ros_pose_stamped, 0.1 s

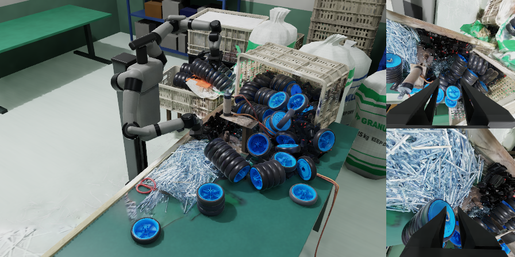R 339 33 160, 5 32 -94, -41 87 27, 24. L 232 392 424, 9 16 -98, -26 96 14, 44. Camera 1174 -1282 1287, -46 69 -56, 83 56 0
right_pose: {position: {x: 0.3391, y: 0.0325, z: 0.1601}, orientation: {x: -0.203, y: 0.965, z: 0.155, w: 0.060}}
right_gripper: {position: 0.0239}
left_pose: {position: {x: 0.2316, y: 0.3921, z: 0.4243}, orientation: {x: -0.125, y: 0.988, z: 0.076, w: 0.055}}
left_gripper: {position: 0.0437}

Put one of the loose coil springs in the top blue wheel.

right_pose: {position: {x: 0.3505, y: 0.0908, z: 0.1277}, orientation: {x: -0.185, y: 0.967, z: 0.162, w: 0.066}}
right_gripper: {position: 0.0245}
left_pose: {position: {x: 0.2314, y: 0.3922, z: 0.4240}, orientation: {x: -0.125, y: 0.988, z: 0.076, w: 0.055}}
left_gripper: {position: 0.0443}
